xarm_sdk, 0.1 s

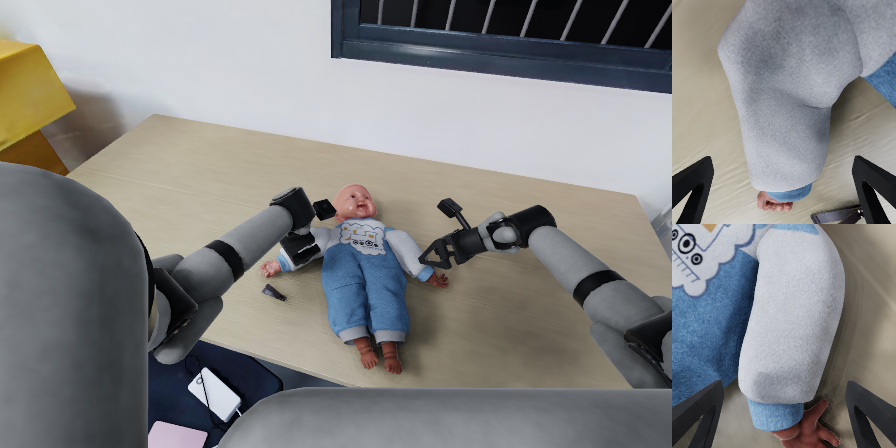R 566 -169 73, 24 64 -73, 64 -67 -38, 78. L 589 158 79, 30 -1 -95, -78 -57 -24, 89. Base. Camera 64 60 691, 70 0 -71, 0 -100 0
right.set_servo_cartesian([566.5, -168.9, 72.9, -152.5, -34.8, 27.2])
right.set_gripper_position(741)
left.set_servo_cartesian([588.8, 158.0, 78.6, -165.7, -10.2, -56.4])
left.set_gripper_position(843)
base.move(0.0, 0.0, 0.0)

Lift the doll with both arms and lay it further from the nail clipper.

right.set_servo_cartesian([564.8, -158.7, 54.9, -152.0, -34.1, 26.6])
right.set_gripper_position(744)
left.set_servo_cartesian([593.2, 158.0, 64.6, -165.5, -10.6, -55.7])
